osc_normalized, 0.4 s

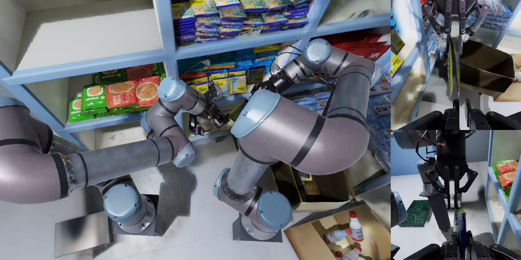R 386 -187 590, -35 71 -61, 93 34 -13, 17. L 328 -91 568, 15 -61 -77, -92 -38 12, 12. Camera -155 -2 1346, 48 3 -87, 5 -100 0

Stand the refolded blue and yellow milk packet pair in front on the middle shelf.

[0.000, 0.000, 0.000, 0.000, 0.000, 0.000, 1.00, -0.005, 0.012, 0.028, 0.000, 0.000, 0.000, 0.74]
